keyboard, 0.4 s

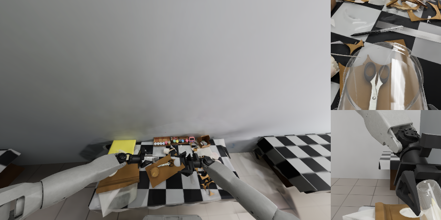R 86 658 239, -97 -20 -10, -10 -1 99, 89. L -111 737 303, 86 46 22, 29 -10 -95, 56. Base. Camera 973, 0 64 77, 100 0 0

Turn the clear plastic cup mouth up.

L> d16 r35 s31 i6 e4 l14 x1
